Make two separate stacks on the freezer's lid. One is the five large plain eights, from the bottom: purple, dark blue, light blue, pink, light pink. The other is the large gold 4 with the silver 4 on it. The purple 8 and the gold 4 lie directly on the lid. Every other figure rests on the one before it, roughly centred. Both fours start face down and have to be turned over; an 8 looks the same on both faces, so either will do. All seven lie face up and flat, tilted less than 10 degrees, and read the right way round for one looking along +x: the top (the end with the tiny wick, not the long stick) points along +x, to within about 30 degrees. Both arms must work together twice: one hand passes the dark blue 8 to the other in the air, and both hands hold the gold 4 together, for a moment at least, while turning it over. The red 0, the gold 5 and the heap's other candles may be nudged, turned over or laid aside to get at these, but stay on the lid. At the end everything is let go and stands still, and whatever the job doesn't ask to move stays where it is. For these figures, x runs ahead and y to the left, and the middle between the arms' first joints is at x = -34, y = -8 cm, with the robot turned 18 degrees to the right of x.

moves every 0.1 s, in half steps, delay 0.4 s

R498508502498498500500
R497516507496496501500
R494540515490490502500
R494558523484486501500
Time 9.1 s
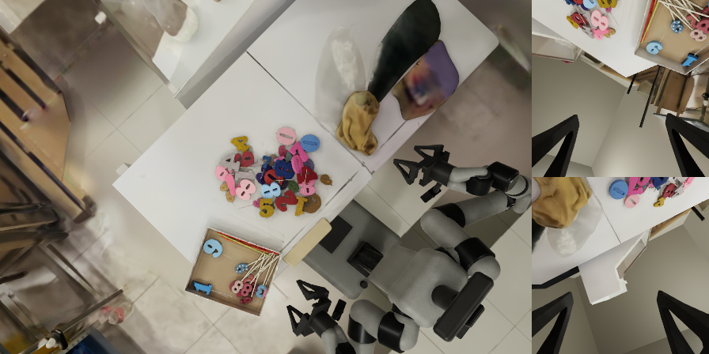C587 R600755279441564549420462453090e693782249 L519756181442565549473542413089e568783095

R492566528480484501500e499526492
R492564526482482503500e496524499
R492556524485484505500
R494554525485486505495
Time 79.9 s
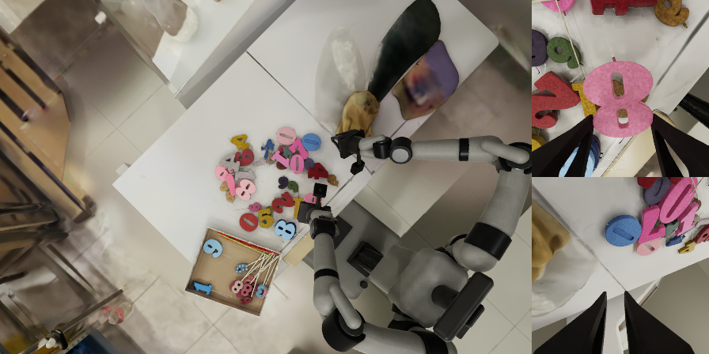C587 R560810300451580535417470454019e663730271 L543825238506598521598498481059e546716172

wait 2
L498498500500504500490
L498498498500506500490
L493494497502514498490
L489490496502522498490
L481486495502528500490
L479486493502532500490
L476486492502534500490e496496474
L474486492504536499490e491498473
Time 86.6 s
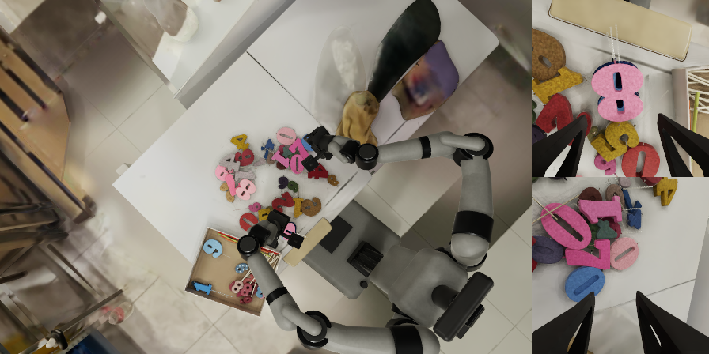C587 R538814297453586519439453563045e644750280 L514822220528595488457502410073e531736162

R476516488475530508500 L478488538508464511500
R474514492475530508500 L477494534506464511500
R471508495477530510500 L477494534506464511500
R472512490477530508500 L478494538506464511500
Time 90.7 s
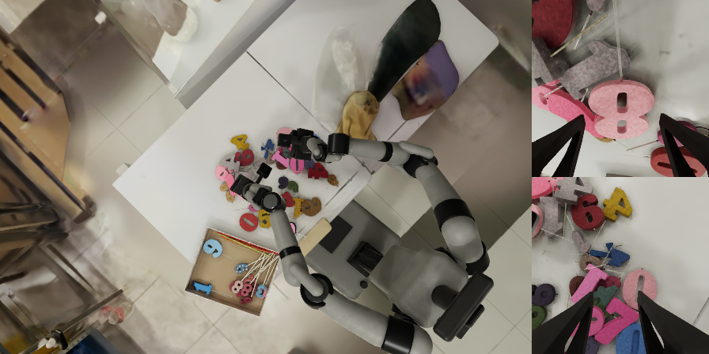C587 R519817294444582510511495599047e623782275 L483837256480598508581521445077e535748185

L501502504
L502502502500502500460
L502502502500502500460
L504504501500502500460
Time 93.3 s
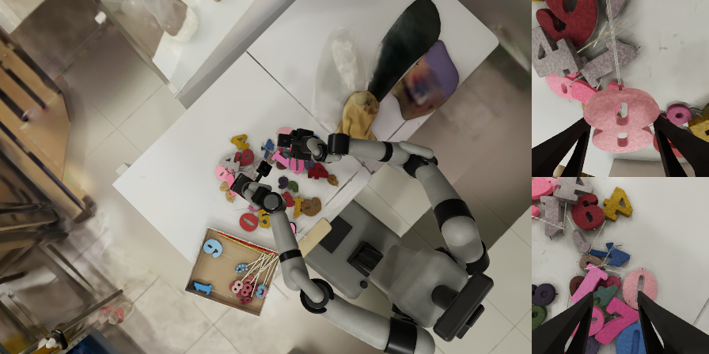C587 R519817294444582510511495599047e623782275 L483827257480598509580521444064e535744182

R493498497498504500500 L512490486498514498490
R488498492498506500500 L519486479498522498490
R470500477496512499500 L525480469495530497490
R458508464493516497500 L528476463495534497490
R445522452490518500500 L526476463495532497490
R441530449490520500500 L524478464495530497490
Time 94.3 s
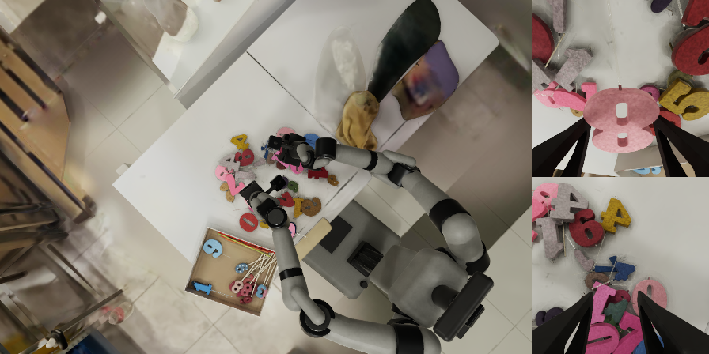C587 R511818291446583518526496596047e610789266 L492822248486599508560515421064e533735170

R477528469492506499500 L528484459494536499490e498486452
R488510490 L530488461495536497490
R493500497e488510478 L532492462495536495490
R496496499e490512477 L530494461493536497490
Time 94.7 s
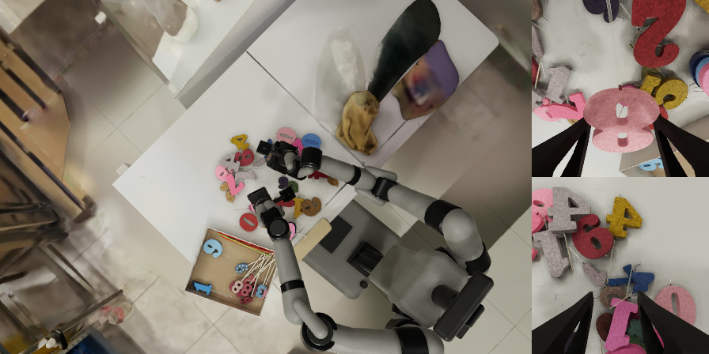C587 R503826285450584520536499593047e599794254 L498820242490599507541510409064e533730163

R496498488 L530498461493536497490
R496498490 L532500462493538497490
R499498496 L532500462495538497490
L518500477498522498490e498502478
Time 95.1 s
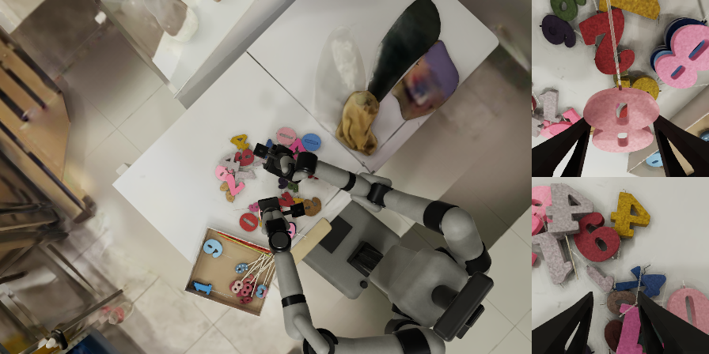C587 R501828285451585522539499592047e596796250 L505818234495600505516506401064e534727155

Re495510483 L515500481498518498490e497506480
Re493510481 L519504481498522498490
R499500492 L524508476495522497490
L514504488498512498490
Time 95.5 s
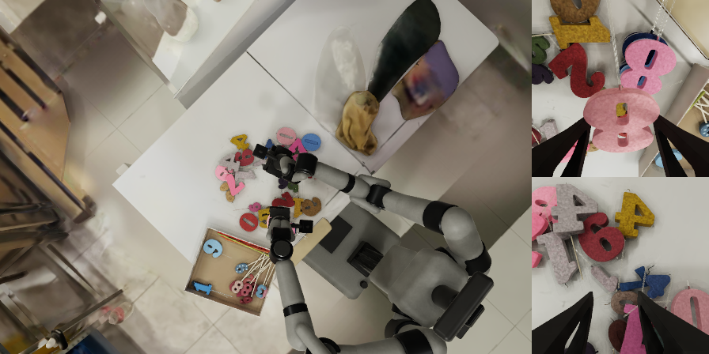C587 R501828283451585520539500592047e595796248 L512818226498600501490501400064e535725150

L511504490500512498490
L511502490500514498490
L511502490500512498490
L511502492500510498490
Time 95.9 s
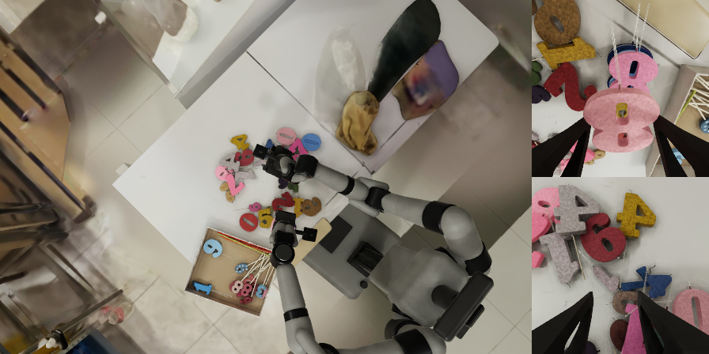C587 R501828283450585519539501592047e594797246 L515818223499600499478499402064e535726147

L509502494502510498490
Re496506488 L509502494502510498490
Re496506488 L509502492500510498490
R497500496 L508500497500506500490
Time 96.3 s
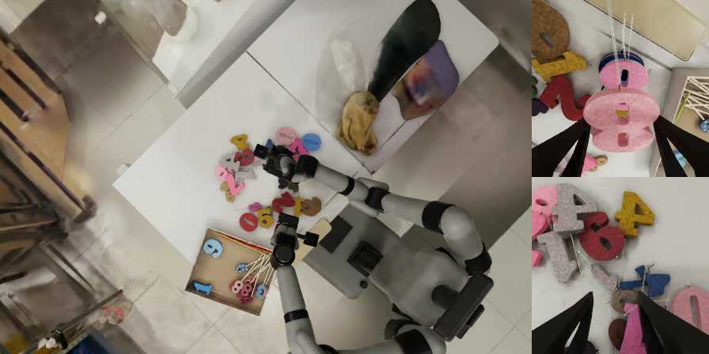C587 R501828283451585520539501592047e594797246 L517819220500600497470497405064e535725146

L505500503
R501500504
hold
hold
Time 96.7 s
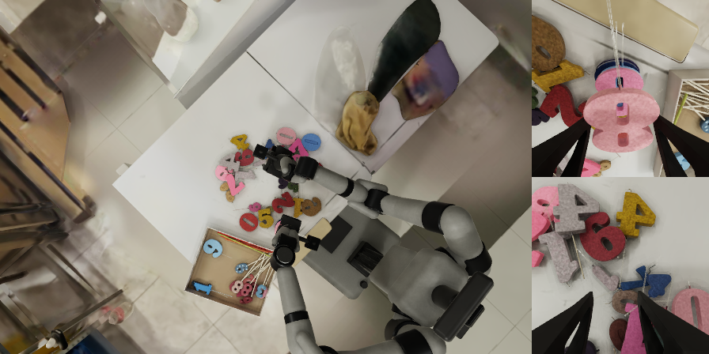C587 R501828283451585519538501592047e594798245 L519819218501600496465496407064e535725145

hold
hold
hold
hold
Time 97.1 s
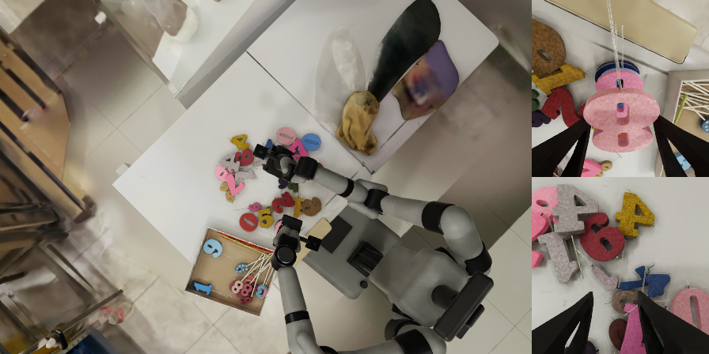C587 R501828283451585520539501592047e594798245 L519819218500600496464496407064e535725145

R499510504500498500494 L498510498
R495518509500494502494 L496518499
R487532518500488502476 L497536496
R485544529500486502480 L499550496
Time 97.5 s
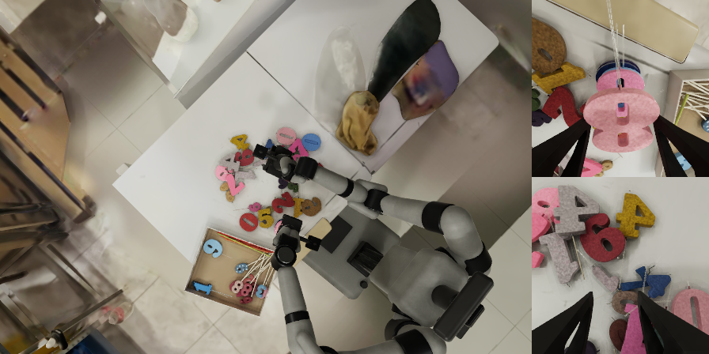C587 R501828283451585520539501592047e594798245 L519819218500600496464497407064e535725145

R484538525500490502487 L503548495
R485532519 L504538499
R481522509 L500522502
R483518507 L500516502e493516497
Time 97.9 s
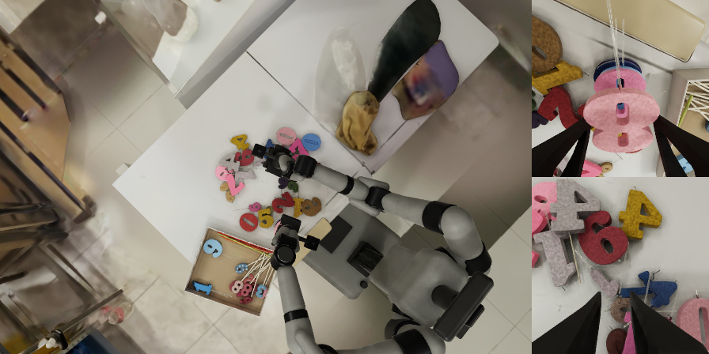C587 R499833285449584516534503594025e595797247 L518823218499600497464497407064e534727146

R488514502 L500508500500500500516e495512495
R494516501 L500504498500500500516
R500514500 L499500496500500500514
R504514499
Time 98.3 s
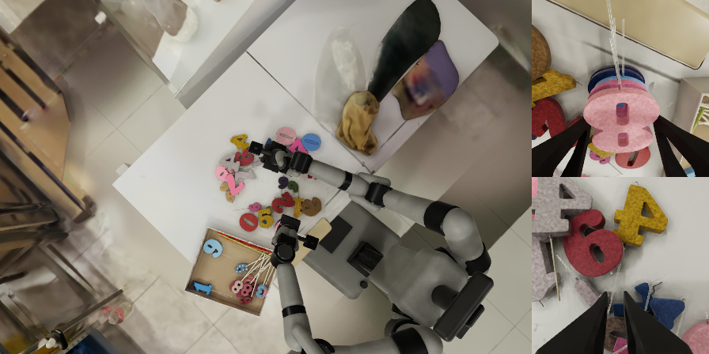C587 R496839288448584515531503595017e594793250 L518830218500600497464497407064e533730147

R509514505498498498491 L500494498
R514514512498498498491 L502490500
R517514517 L502474500
R520512525 L502458498
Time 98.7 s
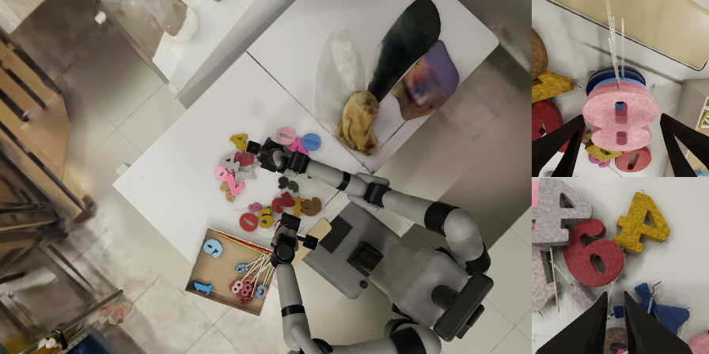C587 R494839288447583515530502595017e593792250 L518831218500600497464497407078e532731147

R517512519502502498495 L507442495
R515512516501502496495 L512438490
R512512510 L514452488
R512512510 L510468488e508490476
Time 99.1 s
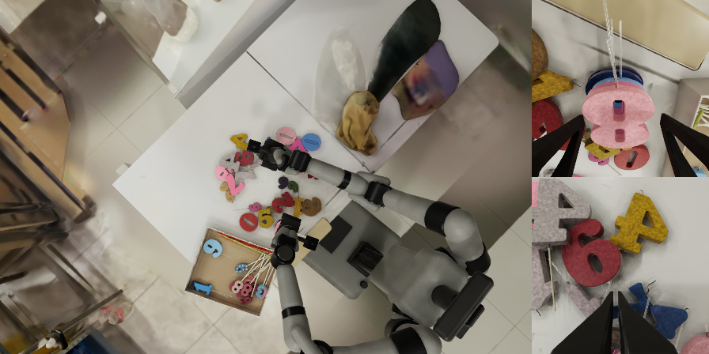C587 R494839289446583513529503596005e594791251 L518828217500600497464497407078e533730146

R514512512 L507484491e501500484
R515512516 L501494496
R518510525 L501502496
R522508533 L504502497
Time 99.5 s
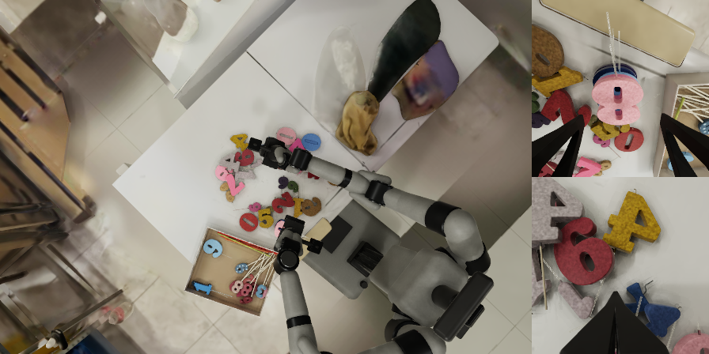C587 R495839291446583514529503596000e594791251 L520818216499600498464497407078e536725142

R524502537
R522498535
R514472526
R511454518
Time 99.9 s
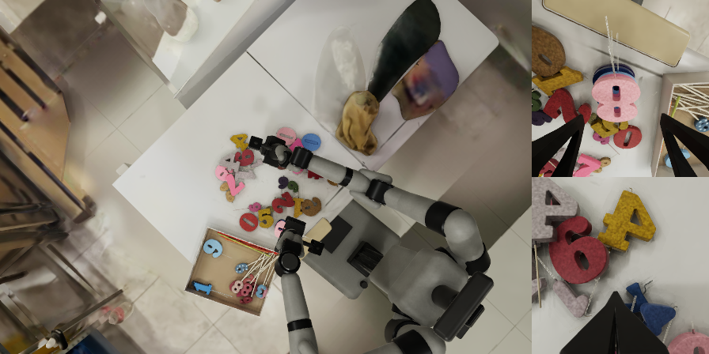C587 R496839293446583514529503596000e595791253 L521817216499600498464498407078e536725140

R504460512
R497460509
R503466504
R503466506
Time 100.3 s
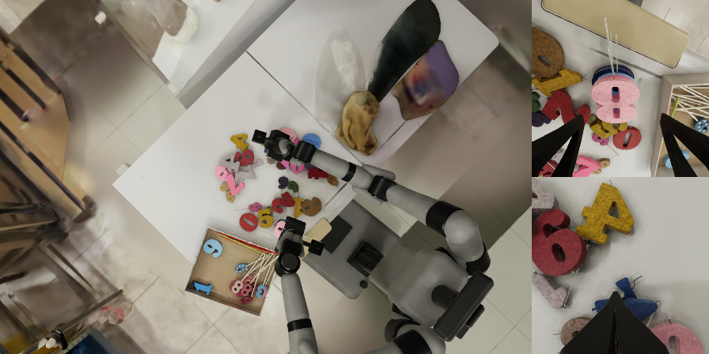C587 R500837298449585514530503595000e596789255 L521817215499600497464497407078e536725140

R499468506
R499472504
R503480504e509488515
R503482504e509488515
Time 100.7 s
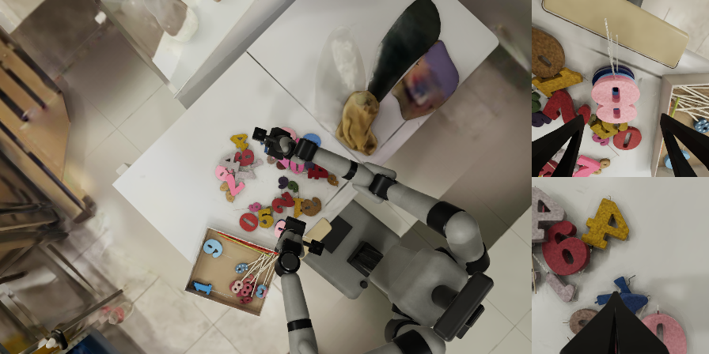C587 R500831298448585514530503595000e596787257 L521817215499600497464497407078e536725140

R504482513
R503484508
R503486506
R503490508
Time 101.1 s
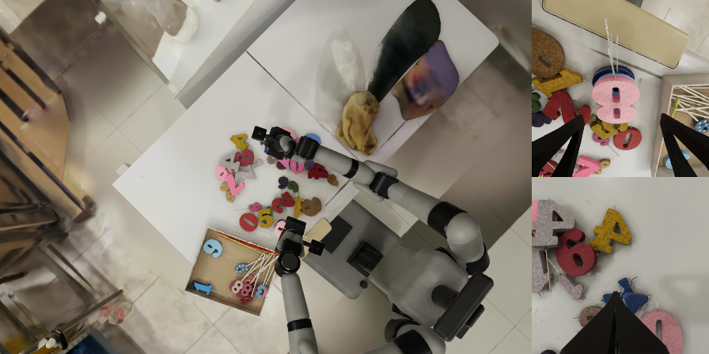C587 R499826297447584512529505595000e596785258 L521817215499600497464497407078e536725140

R501492506
R503496506
R503498506
R503498506
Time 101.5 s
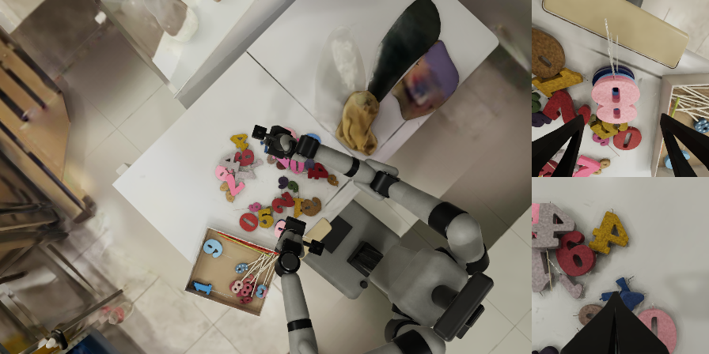C587 R500824298448584513530504595000e596784259 L521817215499600497464497407078e536725140

R503498506
R503498506
hold
hold
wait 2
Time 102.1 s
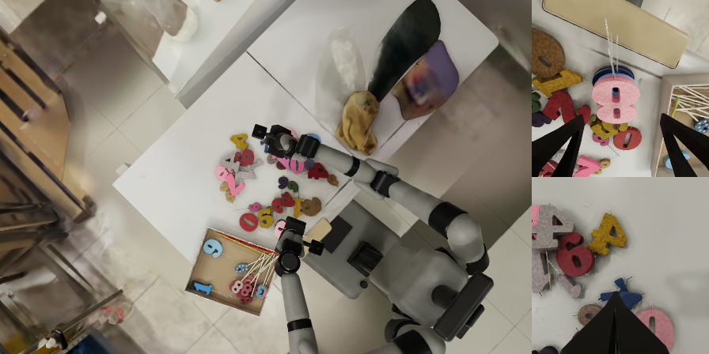C587 R500823299448584513530503595000e596784259 L521817215499600497464497407078e536725140

R499502492500502500514
R497506484500504500506
R494516463500506498507
R491530445499510496500
R490522455498506498500
R490520463496504499508
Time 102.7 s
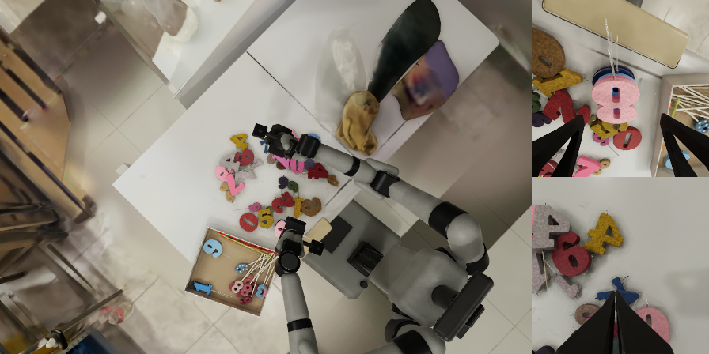C587 R500823299448584516531501595005e596784258 L521817215499600497464497407078e536725140

R491520473500506498508
R489520467500506498505
R491522469498504498500
R491518481
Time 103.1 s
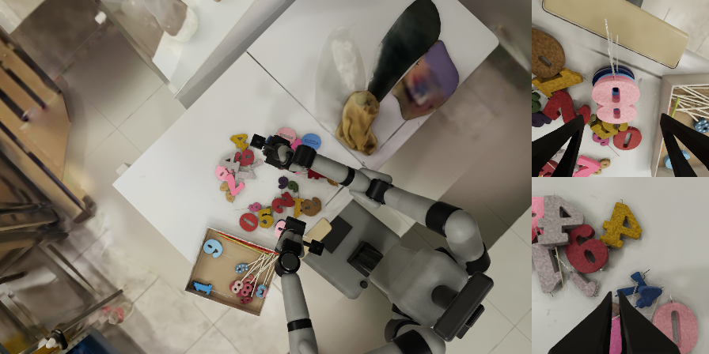C587 R499827291451585518536501593009e594790252 L521817215499600497464497407078e536725140

R490518489500504500500
R493520493
R490518491
R493512495
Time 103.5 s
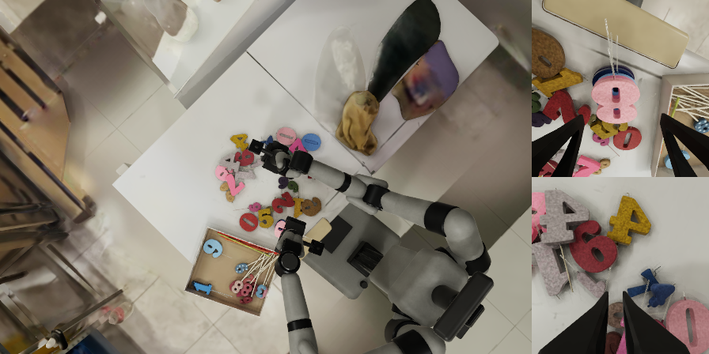C587 R498830287453586520539500592015e591792248 L521817215499600497464497407078e536725140

R493512497
R490512500
R492510499
R496502499e492498489
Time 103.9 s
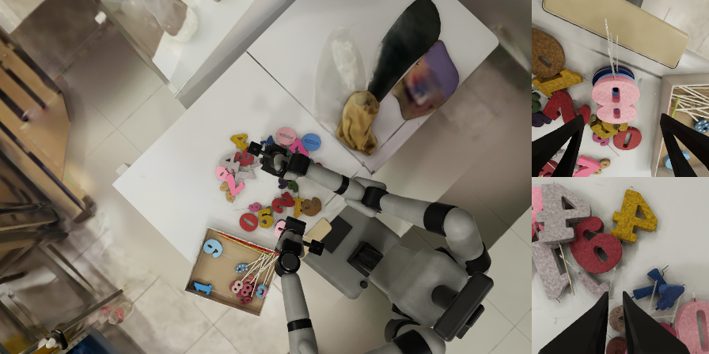C587 R497833286454586520540500591015e591792246 L521817215499600497464497407078e536725140

R494494499e492500489
R491496493
R497504492
R497504494
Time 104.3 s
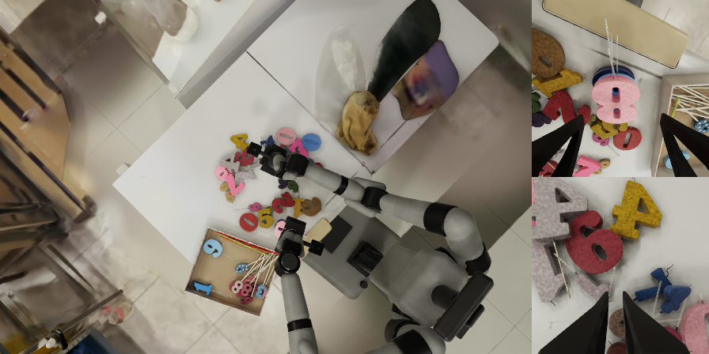C587 R497835286455587521541499591015e590792246 L521817215499600497464497407078e536725140

R497502494
R497500496
hold
hold
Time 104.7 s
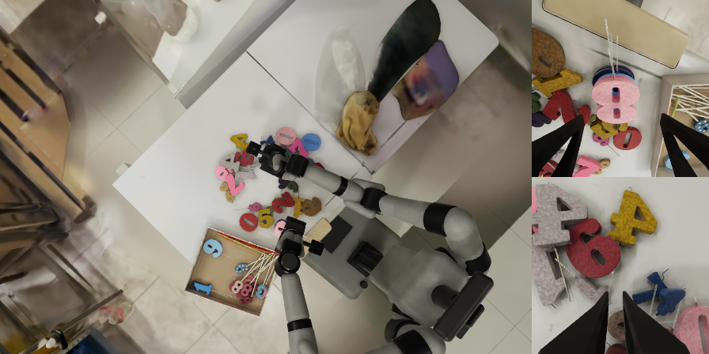C587 R496834287454586522541499591015e590792245 L521817215499600497464497407078e536725140

hold
hold
hold
R496506501
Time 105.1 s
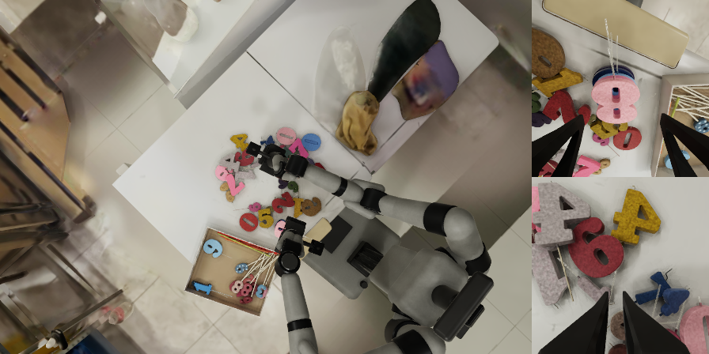C587 R496834286453586521541500591015e589792245 L521817215499600497464497407078e536725140

R494510503
R490518504
R488516504
R486510502
R490502502
R494506503
R493510505
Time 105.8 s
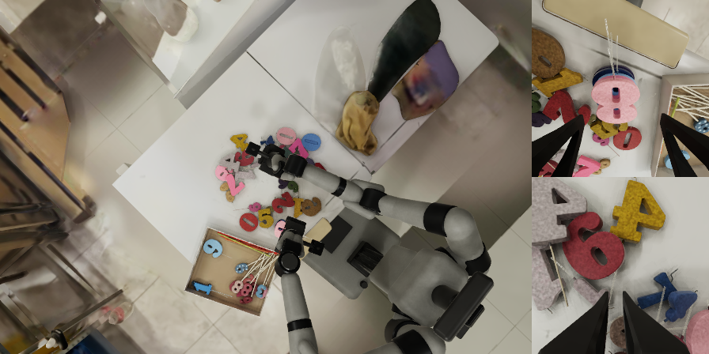C587 R495838286454587520541500591015e589791245 L521817215499600497464497407078e536725140

R494514503
R496514501
R498518500
R502518500
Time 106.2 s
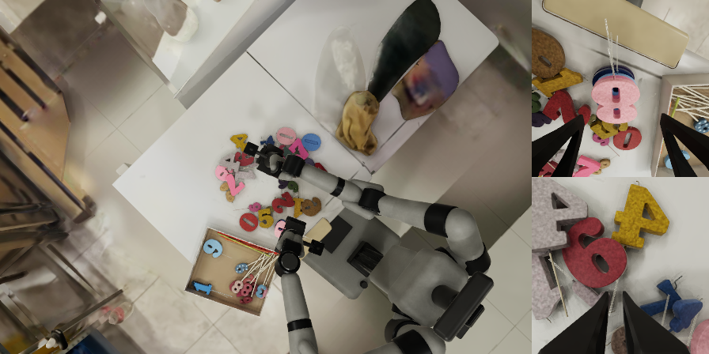C587 R493839287453586521541500591015e588789245 L521817215499600497464497407078e536725140

R508516499
R510518498
R508516499
R508516497
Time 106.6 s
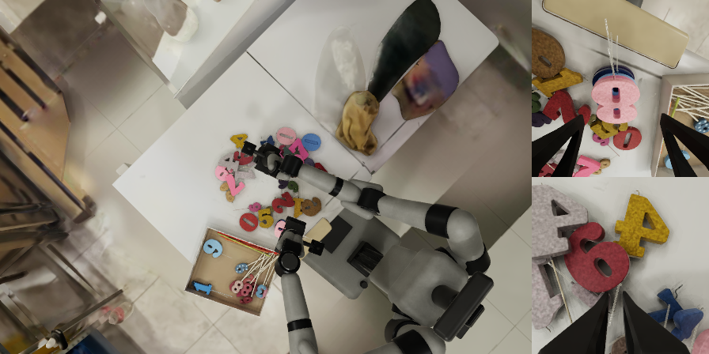C587 R491839288452585522541500591015e586787245 L521817215499600497464497407078e536725140

R508516497
R506514497
R506514497
R507514495497500496528
R507514495497500496528
R507512495497500496516
R510512496
R510512496
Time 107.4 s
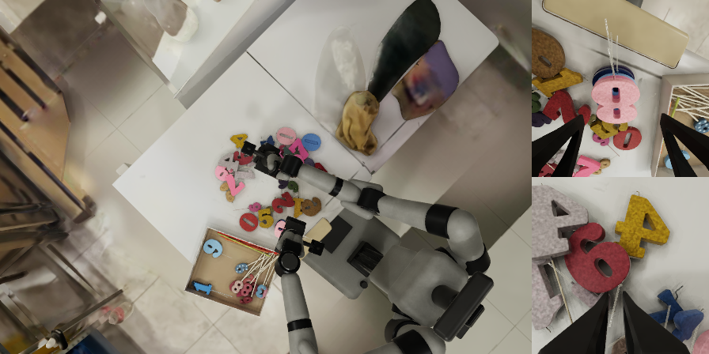C587 R491839288452585522541500591021e586786245 L521817215499600497464497407078e536725140

R509512494
R510508496
R512506496
R512498496
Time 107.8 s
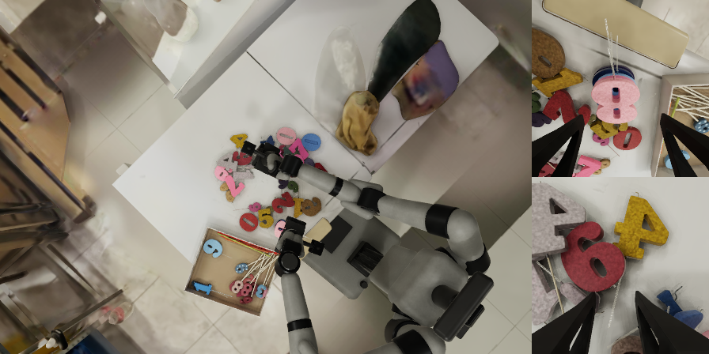C587 R491839288452585522541500591042e586787245 L521817215499600497464497407078e536725140

R510492500
R509488505
R505486505
R501488506502500500470
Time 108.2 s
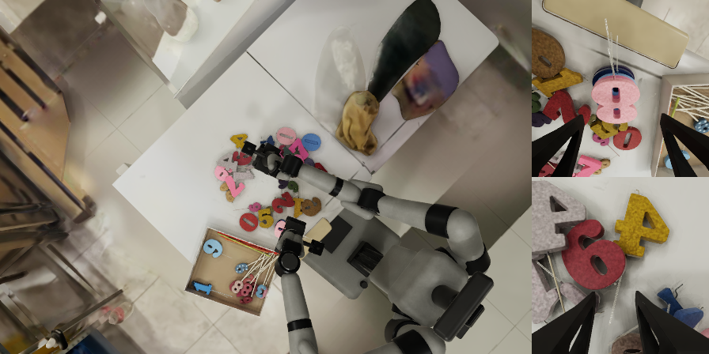C587 R491839287453585521541500591042e586787244 L521817215499600497464497407078e536725140

R499488504502500502470
R499488504502500502483
R499488506
R499490506
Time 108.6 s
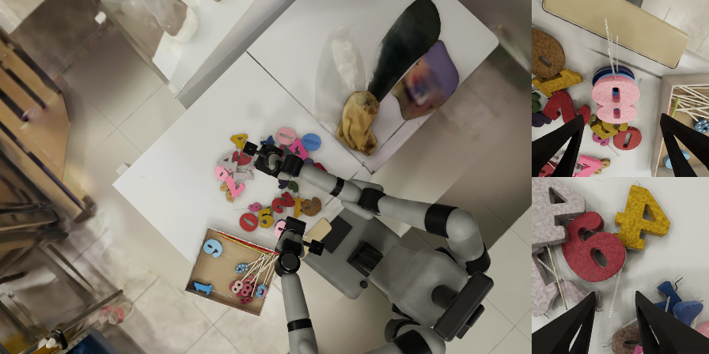C587 R493839287454587520541501591036e587788245 L521817215499600497464497407079e536725140

R499490506
R499490504
R498492502
R498494502
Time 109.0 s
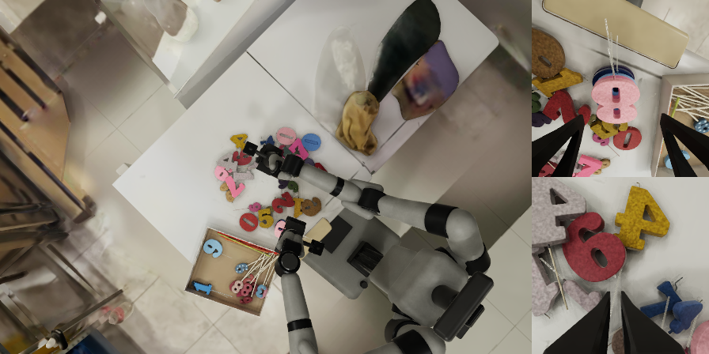C587 R493839287454586520541501591011e587788245 L521817215499600497464497407079e536725140

hold
hold
hold
hold
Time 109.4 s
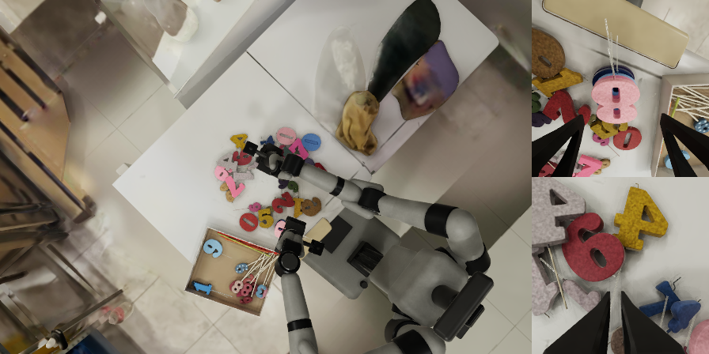C587 R493838287454586520541501591011e587788245 L521817215499600497464497407079e536725140

hold
R498504500
R498506500
R496512501500500500507
R496518501500500500507
R496516501
R496510501
R496510499
R495506497
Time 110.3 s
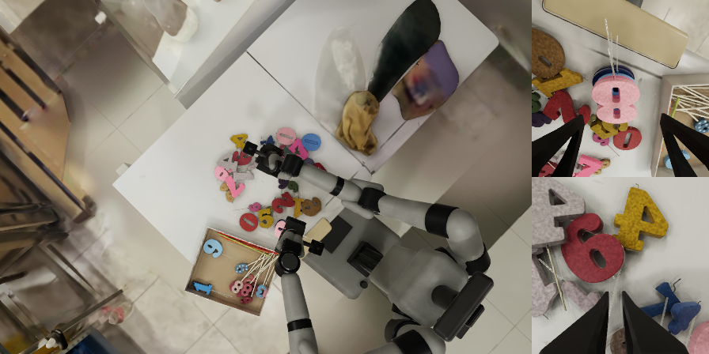C587 R493839287454586520541500591016e587788245 L521817215499600497464497407079e536725140

R495504497
R495504497
R497504496
R497504496
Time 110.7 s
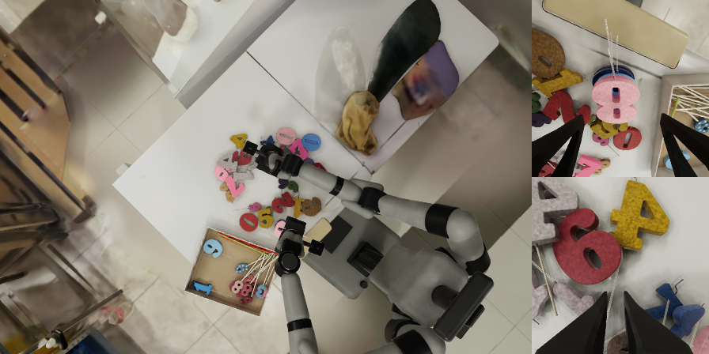C587 R493841288454586521541500591018e587787245 L521817215499600497464497407079e536725140

R497504496
R495502497
R497502496
hold
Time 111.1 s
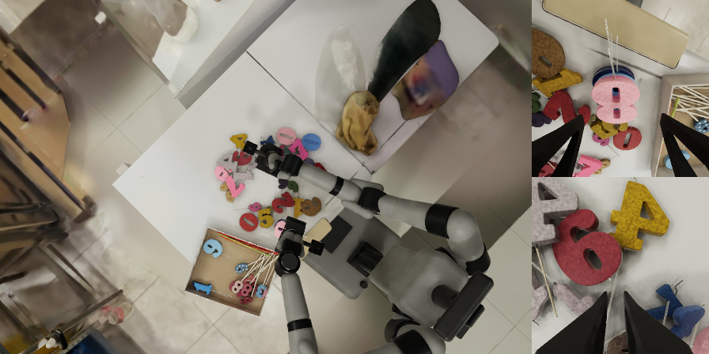C587 R493841288454586521541500591018e587787245 L521817215499600497464497407079e536725140

hold
hold
R503500506500500500490
R504500512500500500490
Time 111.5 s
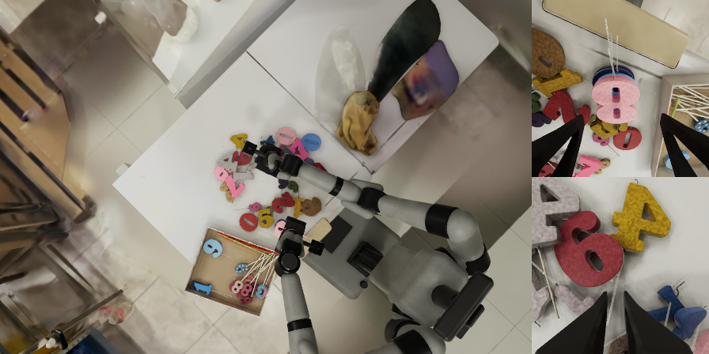C587 R492841288454586521541500591018e586787245 L521817215499600497464497407079e536725140

R507502515
R509504519
R510502521502502498496
R511502518
R509502517
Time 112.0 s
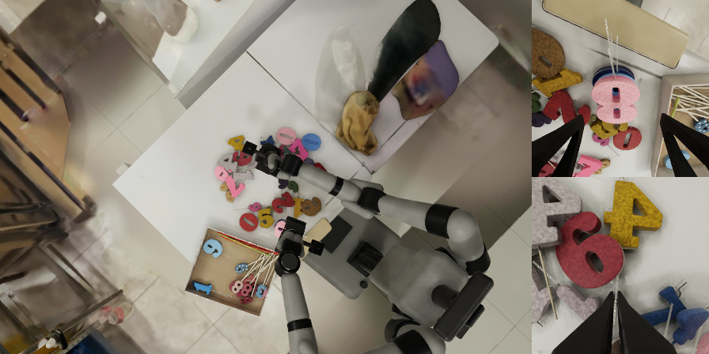C587 R492841287453586520540501592005e586786245 L521817215499600497464497407079e536725140

R509502515
R509502519
R510502521
R513496528
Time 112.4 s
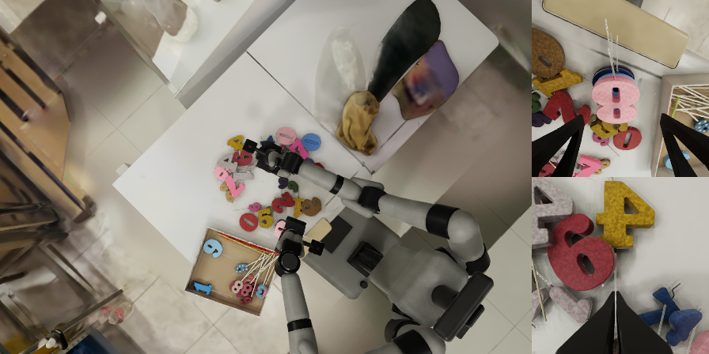C587 R493841289454586520540501591002e586785246 L521817215499600497464497407079e536725140

R513490532
R513468530
R508446523
R503426516
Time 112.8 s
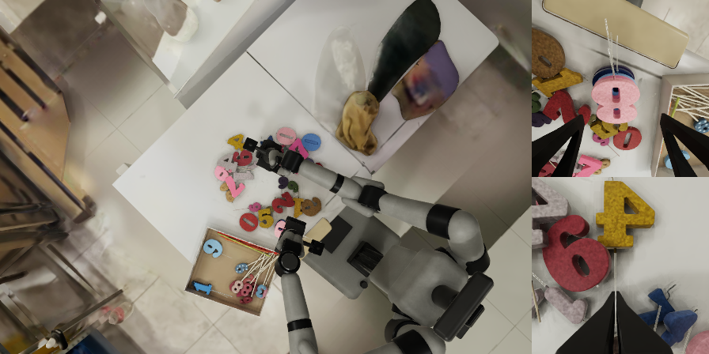C587 R493841291454586519540501591002e586785247 L521817215499600497464497407079e536725140

R499414508
R501432504
R501454506
R503480504
